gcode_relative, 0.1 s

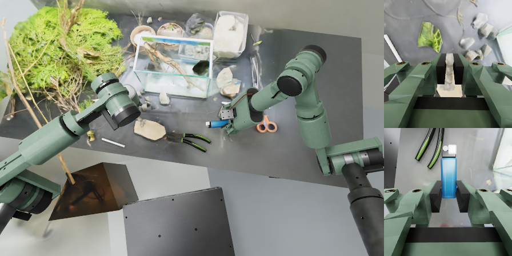R 447 -262 95, 2 26 -97, 100 -7 0, 21. L 544 54 62, 9 8 -99, 67 -74 0, 11. Camera 303 -125 825, 19 -3 -98, -17 -99 0

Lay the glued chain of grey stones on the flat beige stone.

T1 G91 G1 X-1.8 Y19.7 Z1.4 A0.2 B0.1 C-3.0 S0.0
T2 G91 G1 X-10.7 Y-6.4 Z-0.9 A0.0 B0.0 C3.4 S0.0
